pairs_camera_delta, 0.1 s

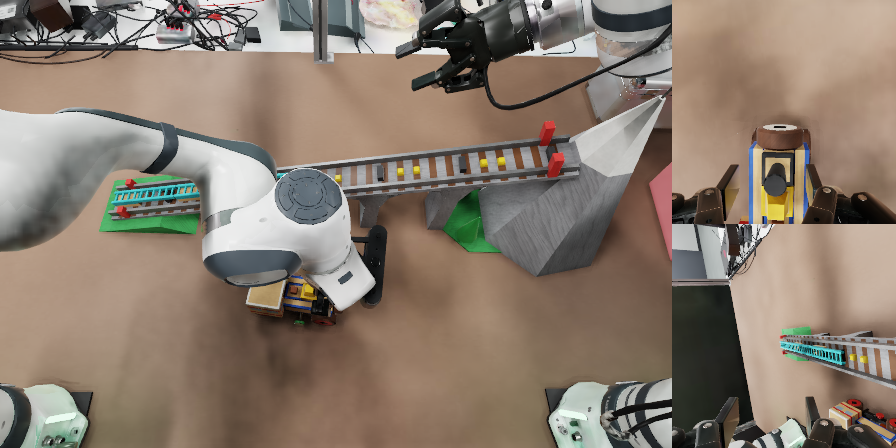R 112 -237 606, -85 18 49, 51 51 69, 58. L -13 118 736, 5 42 90, -13 90 -41, 57. Camera 847, 3 -45 -89

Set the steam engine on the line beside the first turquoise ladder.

R: grip=-1 | L: position x=-34 y=-11 z=-14 rotation rx=-1.4 ry=-2.0 rz=+1.6 grip=+30
